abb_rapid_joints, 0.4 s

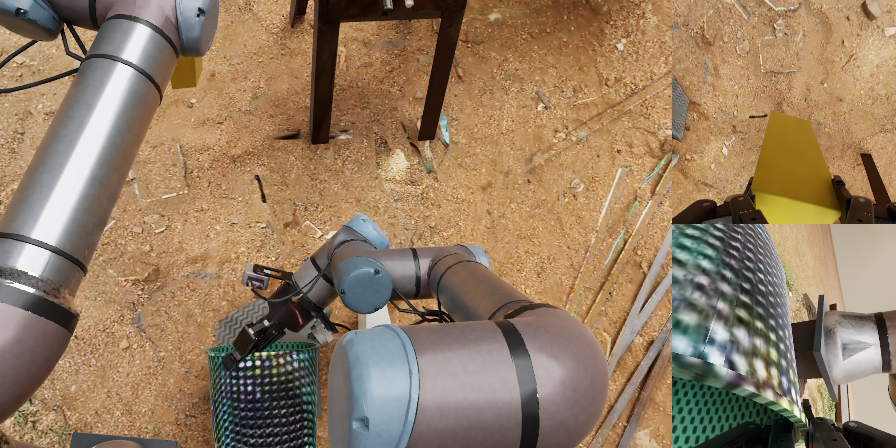R joints 99 -63 128 -98 -43 -56, 212 108 243, -67 64 -38, -19 35 92, 11. L joints 81 -71 80 -106 -103 65, 660 231 504, 9 -25 -96, 96 29 2, 60. Camera 152 16 1307, 28 -5 -96, 9 -99 8
T_ROB_R: MoveAbsJ [98.9,-62.8,127.5,-98.4,-42.8,-56.0], vmax, fine, tool0;
T_ROB_R: g_MoveTo 10.5;
T_ROB_L: MoveAbsJ [81.1,-71.5,80.0,-106.1,-103.0,64.6], vmax, fine, tool0;
T_ROB_L: g_MoveTo 60.1;

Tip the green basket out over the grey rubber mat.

T_ROB_R: MoveAbsJ [97.8,-61.1,128.2,-97.4,-43.6,-56.4], vmax, fine, tool0;
T_ROB_R: g_MoveTo 0.0;
T_ROB_L: g_MoveTo 19.8;
